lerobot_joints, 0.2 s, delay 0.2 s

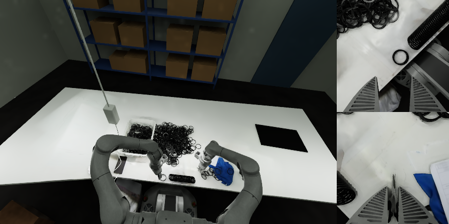R joints 23 -43 -120 -90 88 -62 4, 477 -237 16, 0 0 -100, 74 -67 -1, 22. L joints -43 38 131 -117 -139 51 36, 365 132 111, 0 0 -100, -70 -71 0, 76. Camera -51 35 1280, 68 5 -73, 10 -99 3
{"right_j1.pos": 23.1, "right_j2.pos": -43.4, "right_j3.pos": -120.3, "right_j4.pos": -90.4, "right_j5.pos": 88.2, "right_j6.pos": -61.9, "right_j7.pos": 4.0, "right_grip.pos": 18, "left_j1.pos": -43.2, "left_j2.pos": 38.5, "left_j3.pos": 130.8, "left_j4.pos": -117.4, "left_j5.pos": -138.8, "left_j6.pos": 50.7, "left_j7.pos": 36.0, "left_grip.pos": 63}

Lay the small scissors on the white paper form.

{"right_j1.pos": 23.4, "right_j2.pos": -43.2, "right_j3.pos": -120.7, "right_j4.pos": -90.4, "right_j5.pos": 89.0, "right_j6.pos": -61.7, "right_j7.pos": 3.1, "right_grip.pos": 12, "left_j1.pos": -43.2, "left_j2.pos": 38.5, "left_j3.pos": 130.8, "left_j4.pos": -117.4, "left_j5.pos": -138.8, "left_j6.pos": 50.7, "left_j7.pos": 36.0, "left_grip.pos": 63}
